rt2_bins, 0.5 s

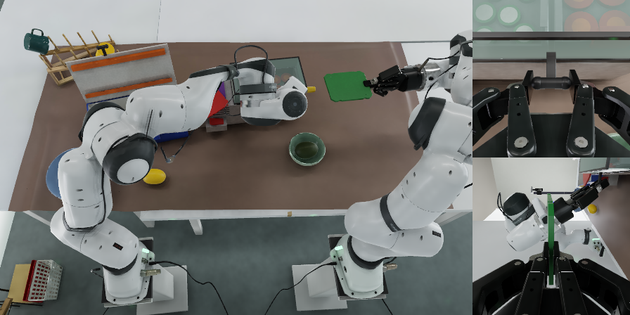R 448 -405 302, -12 99 0, 0 0 -100, 7. L 481 -116 154, 57 6 -82, 10 -99 -1, 43. Camera -230 27 1163, 44 -1 -90, -2 -100 0

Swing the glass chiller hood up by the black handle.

0 128 128 128 128 128 128 255 140 129 169 130 111 128 247
